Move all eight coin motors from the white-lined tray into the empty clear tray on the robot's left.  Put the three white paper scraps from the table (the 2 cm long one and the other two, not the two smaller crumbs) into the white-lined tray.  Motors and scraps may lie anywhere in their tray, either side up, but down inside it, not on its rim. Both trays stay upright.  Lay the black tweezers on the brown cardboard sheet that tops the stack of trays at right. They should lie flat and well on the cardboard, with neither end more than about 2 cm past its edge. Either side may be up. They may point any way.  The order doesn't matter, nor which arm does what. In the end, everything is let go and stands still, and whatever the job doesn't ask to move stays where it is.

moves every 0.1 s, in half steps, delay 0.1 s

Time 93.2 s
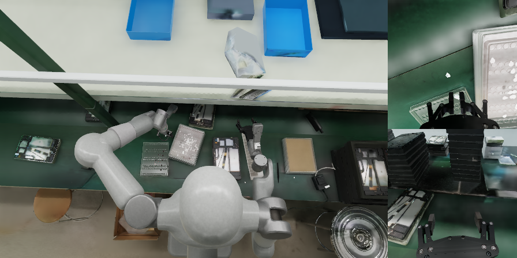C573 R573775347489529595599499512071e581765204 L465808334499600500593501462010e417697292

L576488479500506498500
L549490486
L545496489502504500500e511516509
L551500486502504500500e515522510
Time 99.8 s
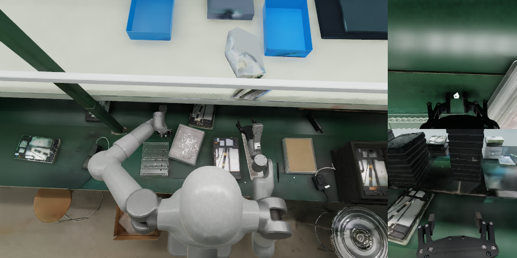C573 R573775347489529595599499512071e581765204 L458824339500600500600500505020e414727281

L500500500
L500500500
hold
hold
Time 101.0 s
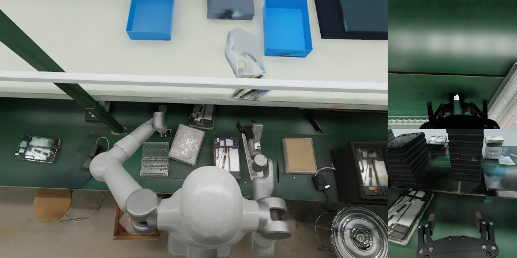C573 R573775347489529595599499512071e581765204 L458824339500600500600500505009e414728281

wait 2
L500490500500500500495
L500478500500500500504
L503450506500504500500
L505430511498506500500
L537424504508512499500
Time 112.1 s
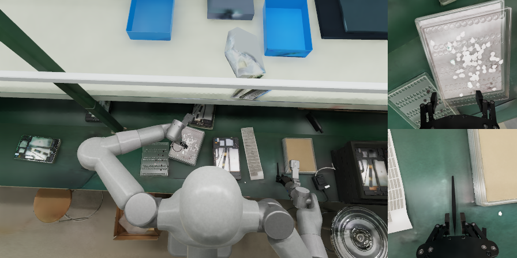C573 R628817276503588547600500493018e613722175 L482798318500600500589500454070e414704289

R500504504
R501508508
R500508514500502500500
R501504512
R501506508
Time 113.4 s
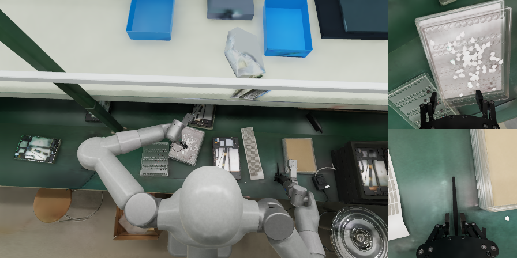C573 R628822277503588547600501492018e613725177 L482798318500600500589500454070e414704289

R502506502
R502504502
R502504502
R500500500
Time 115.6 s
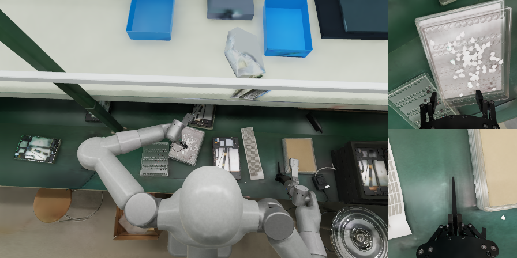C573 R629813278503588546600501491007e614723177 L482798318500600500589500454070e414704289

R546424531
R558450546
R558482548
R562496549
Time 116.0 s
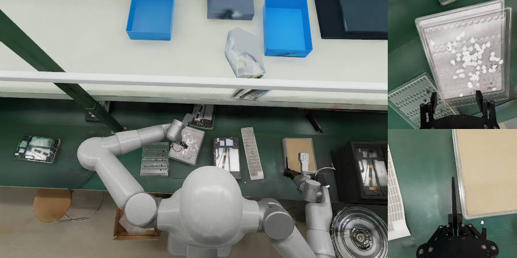C573 R638806285503589546600501492007e618721180 L482798318500600500589500454070e414704289

R540494534
R538494534
R547498539
R554496544
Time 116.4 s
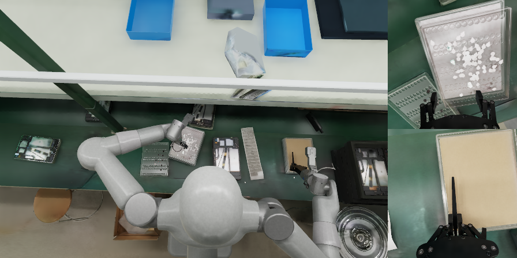C573 R648805292503589546600501491007e625722187 L482798318500600500589500454070e414704289

R536496532
R529498527
R527500523
R525498523
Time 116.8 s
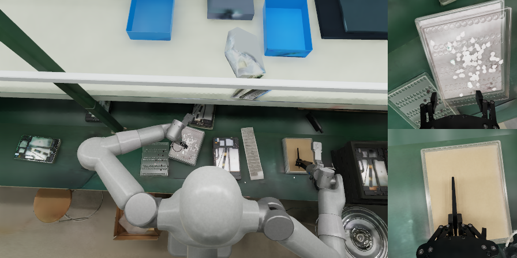C573 R655805297504588547600500491007e629722194 L482798318500600500589500454070e414704289

R518498518
R516498514
R511498511
R509502511
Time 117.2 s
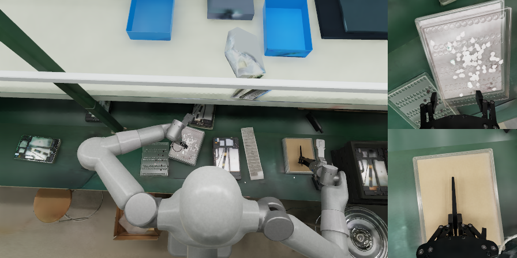C573 R658805300504588547600500492007e631721197 L482798318500600500589500454070e414704289

R507504509
R509504509
R509504511
R507502507
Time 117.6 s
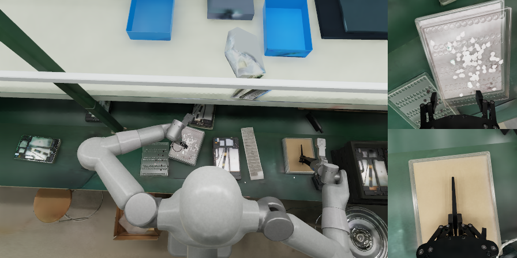C573 R661807302504588547600500492007e632722199 L482798318500600500589500454070e414704289

Re496508500
Re496508496
hold
hold
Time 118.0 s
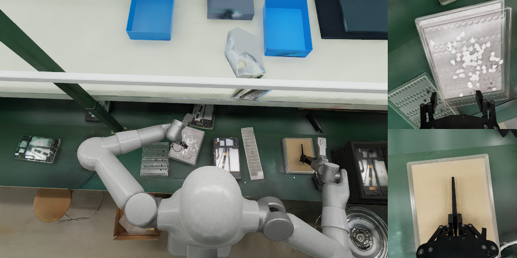C573 R661806302504588547600500492007e632722200 L482798318500600500589500454070e414704289

hold
R497506494
R497508490
R497510488
R497510488
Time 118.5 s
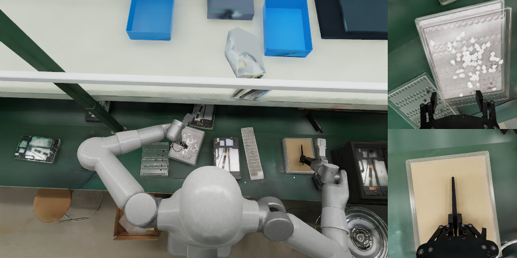C573 R661808301504588547600500491007e632722199 L482798318500600500589500454070e414704289

R497512494
R496514498
R500508500
R502506502
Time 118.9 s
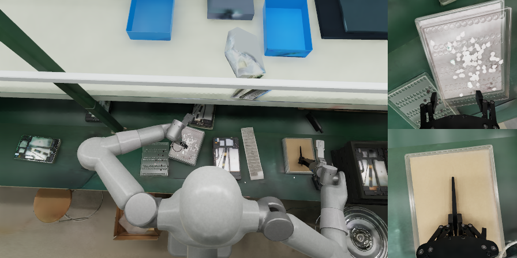C573 R660810300503588547600501492007e632723199 L482798318500600500589500454070e414704289

R502508502
R500508502
R502504502
R502504502
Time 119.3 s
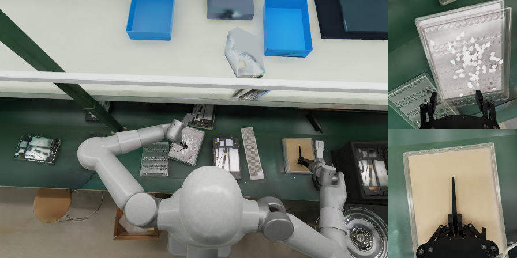C573 R660812300503588547600501492007e632723199 L482798318500600500589500454070e414704289

R502506502
R500500500
R500500500
hold
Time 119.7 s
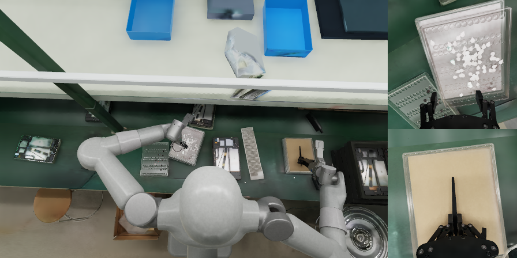C573 R660812300503588547600501492007e632723199 L482798318500600500589500454070e414704289

hold
R500498500500500500514
R500496500500500500513
R500496500500500500509
R500496500
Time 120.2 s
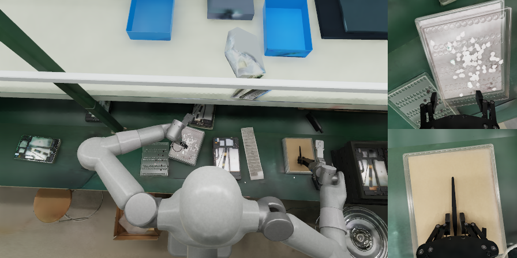C573 R660811300503588547600501492018e632723199 L482798318500600500589500454070e414704289

hold
hold
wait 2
R499480492
R498464482
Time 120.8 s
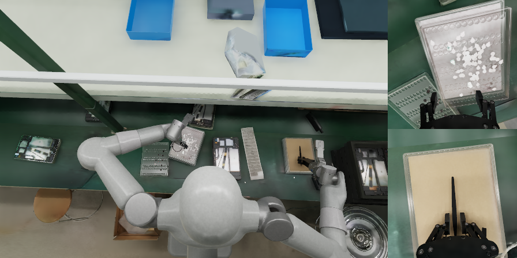C573 R660808300503588547600501492018e631722197 L482798318500600500589500454070e414704289

R498444468
R499428460
R501432462500500500540
R500444466500500500540
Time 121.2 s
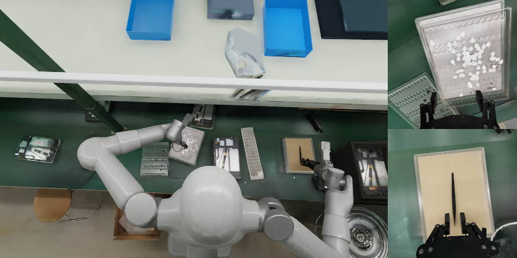C573 R660796294503588548600501492030e629719191 L482798318500600500589500454070e414704289

R502472480498500500539
R501494492498500500521
R500502498500500500509
hold
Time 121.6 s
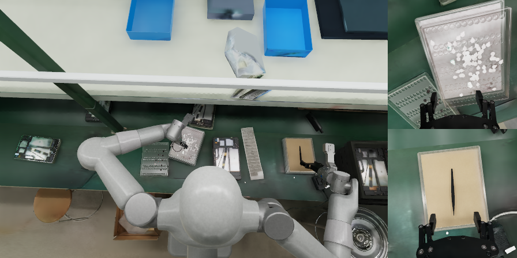C573 R660792291503588547600501492069e627717188 L482798318500600500589500454070e414704289

hold
hold
hold
hold
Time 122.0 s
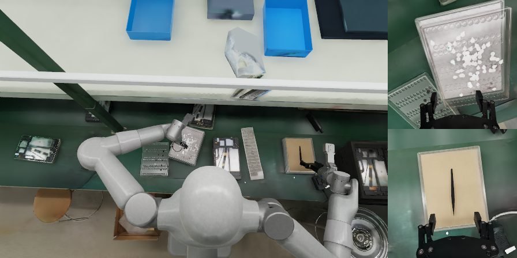C573 R660792291503588547600501492069e627717188 L482798318500600500589500454070e414704289

hold
hold
hold
hold
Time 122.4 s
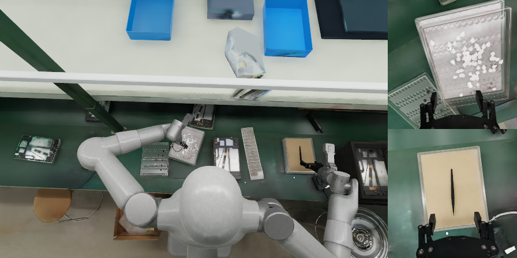C573 R660792291503588547600501492069e627717188 L482798318500600500589500454070e414704289

hold
hold
hold
hold
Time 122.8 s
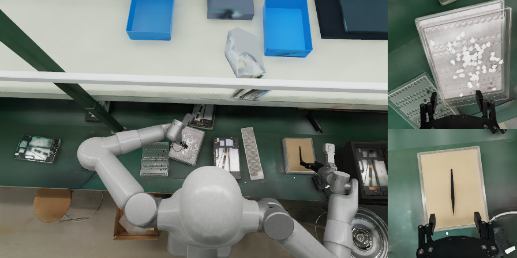C573 R660792291503588547600501492069e627717188 L482798318500600500589500454070e414704289

done
